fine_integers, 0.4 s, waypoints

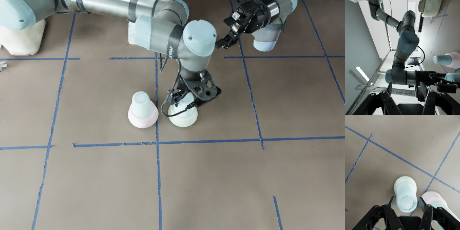R 482 94 117, -2 -1 -100, 48 -88 0, 76. L 397 180 334, 56 -82 11, 3 -12 -99, 80. Camera 854 -7 804, -41 7 -91, 6 100 5
48224,9358,11672,30411,7805,-282,7610,39695,18000,33426,-5842,17635,-20014,8022

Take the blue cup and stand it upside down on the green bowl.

48367,9416,20752,30496,7793,-64,8019,39629,18020,33347,-5754,17579,-20025,8039
